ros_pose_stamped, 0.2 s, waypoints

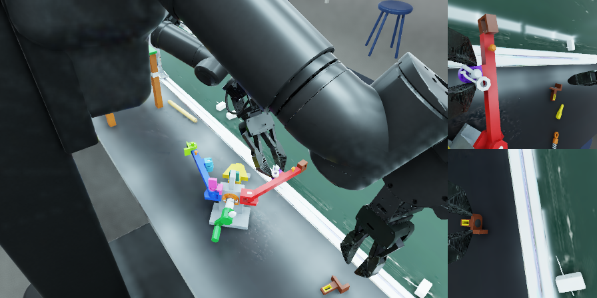R 256 -455 72, -20 4 -98, -13 -99 -2, 21. L 297 -159 79, -3 -72 -69, -100 7 -3, 25. Camera -169 -601 717, 42 62 -66, 83 -56 0
right_pose: {position: {x: 0.2564, y: -0.4548, z: 0.0722}, orientation: {x: -0.993, y: 0.066, z: 0.101, w: 0.015}}
right_gripper: {position: 0.0213}
left_pose: {position: {x: 0.2966, y: -0.1595, z: 0.0786}, orientation: {x: 0.625, y: -0.675, z: 0.276, w: 0.279}}
left_gripper: {position: 0.0250}

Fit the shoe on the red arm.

right_pose: {position: {x: 0.2518, y: -0.4670, z: 0.0721}, orientation: {x: -0.990, y: 0.095, z: 0.100, w: 0.005}}
right_gripper: {position: 0.0207}
left_pose: {position: {x: 0.2965, y: -0.1593, z: 0.0784}, orientation: {x: 0.625, y: -0.675, z: 0.276, w: 0.278}}
left_gripper: {position: 0.0000}
